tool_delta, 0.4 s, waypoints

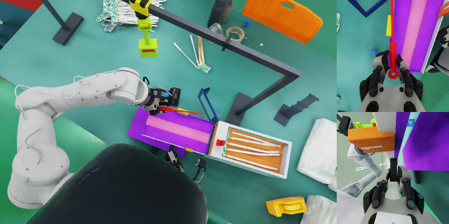R 9 867 28, -39 1 92, 0 100 -1, 19. L -21 805 213, 48 88 -7, -15 0 -99, 18. Camera 982, 0 97 24, 100 0 0

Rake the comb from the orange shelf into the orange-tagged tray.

R500500500500500499481 L528536512495499509482
